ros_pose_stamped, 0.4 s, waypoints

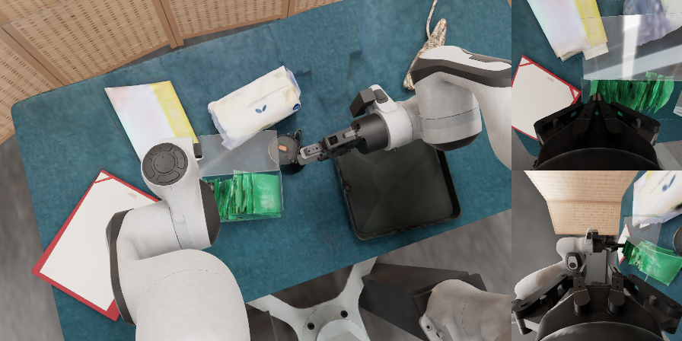R 429 -4 235, 0 100 0, 0 0 -100, 45. L 454 260 100, 1 5 -100, -23 -97 -5, 1. Camera 284 155 1022, 19 -6 -98, -32 -95 0
right_pose: {position: {x: 0.4288, y: -0.0037, z: 0.2351}, orientation: {x: -0.708, y: -0.002, z: 0.001, w: 0.706}}
right_gripper: {position: 0.0452}
left_pose: {position: {x: 0.4536, y: 0.2598, z: 0.1003}, orientation: {x: -0.993, y: 0.118, z: -0.002, w: 0.027}}
left_gripper: {position: 0.0011}

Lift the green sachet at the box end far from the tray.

right_pose: {position: {x: 0.4286, y: -0.0033, z: 0.2350}, orientation: {x: -0.708, y: -0.002, z: 0.001, w: 0.706}}
right_gripper: {position: 0.0448}
left_pose: {position: {x: 0.4526, y: 0.2561, z: 0.0972}, orientation: {x: -0.992, y: 0.124, z: -0.002, w: 0.027}}
left_gripper: {position: 0.0000}
